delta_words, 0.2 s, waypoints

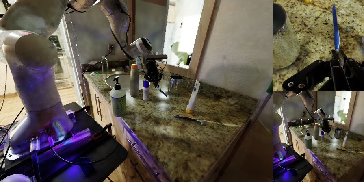R 134 273 642, 20 64 -74, -97 1 -26, 10. Camera 327, 1 44 90, 100 -2 0

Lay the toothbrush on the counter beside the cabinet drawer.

R right 4 down 37 away 5 tipaway 0 close 10
